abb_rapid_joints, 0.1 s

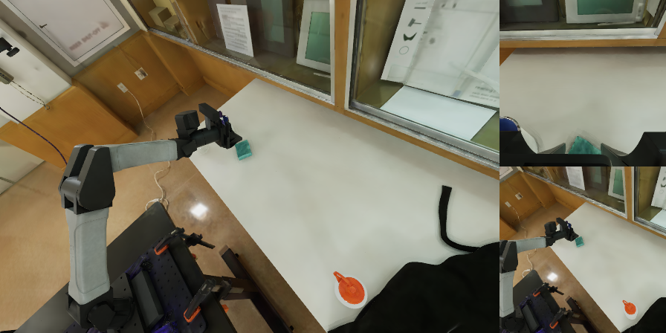R joints 26 144 97 16 24 15, 585 226 90, 88 -1 -47, -2 -100 -3, 49. Camera 409 -328 617, 17 60 -79, 70 -64 -33
MoveAbsJ [26.4,144.0,97.1,16.1,23.6,15.1], vmax, fine, tool0;
g_MoveTo 48.8;

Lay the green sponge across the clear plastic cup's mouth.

MoveAbsJ [20.3,140.6,97.0,8.6,0.0,-4.0], vmax, fine, tool0;
g_MoveTo 74.0;
